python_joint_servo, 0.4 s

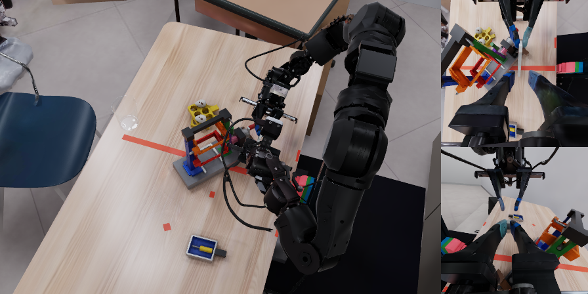R joints 24 43 -68 68 -7 29 64, 197 -27 178, -2 100 -1, 97 2 24, 6. L joints -3 -47 35 121 -21 -42 40, 192 36 184, 19 -64 -74, -97 -1 -23, 23. Camera 99 646 1151, 16 -52 -84, -95 -30 0
right.servo_j([0.419, 0.742, -1.186, 1.191, -0.127, 0.506, 1.116])
right.gripper.move(0.006)
left.servo_j([-0.053, -0.814, 0.614, 2.111, -0.369, -0.730, 0.697])
left.gripper.move(0.023)

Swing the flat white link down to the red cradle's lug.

right.gripper.move(0.000)
left.servo_j([-0.049, -0.802, 0.607, 2.101, -0.358, -0.737, 0.676])
left.gripper.move(0.022)
